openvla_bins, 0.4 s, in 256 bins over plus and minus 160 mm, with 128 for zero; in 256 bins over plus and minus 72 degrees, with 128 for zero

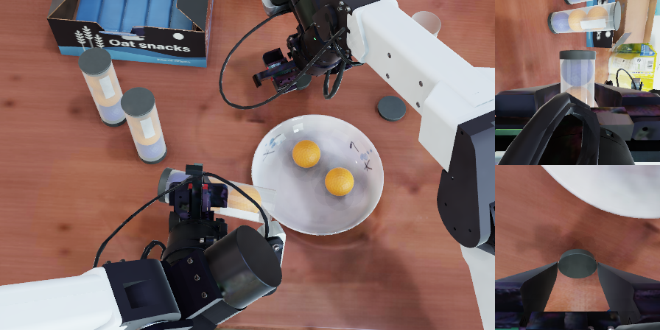R 75 -133 856, -16 13 98, -91 37 -19, 44. L -57 32 676, -1 -55 84, 8 -83 -54, 41. Camera 741, 1 -44 -90

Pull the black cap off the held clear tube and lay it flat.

128 131 134 128 128 128 4 128 128 128 128 128 128 0
